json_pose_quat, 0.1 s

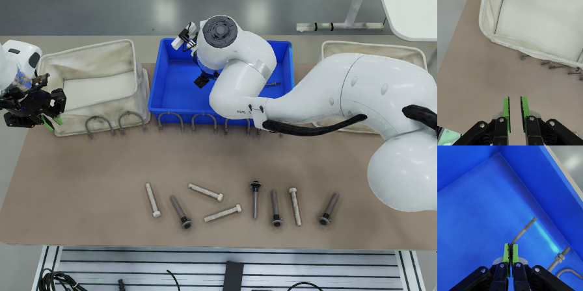R 683 56 70, 46 13 -88, 72 -63 29, 5. L 438 412 188, 20 1 -98, 48 -87 9, 17. Camera -1 0 853, 49 3 -87, 2 -100 -2
{"right": {"position": [0.683, 0.056, 0.070], "rotation": [0.044, 0.869, 0.427, 0.245], "gripper": 0.005}, "left": {"position": [0.438, 0.412, 0.188], "rotation": [0.023, 0.962, 0.253, 0.100], "gripper": 0.017}}

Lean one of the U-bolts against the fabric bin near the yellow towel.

{"right": {"position": [0.665, 0.040, 0.081], "rotation": [0.092, 0.836, 0.485, 0.238], "gripper": 0.000}}
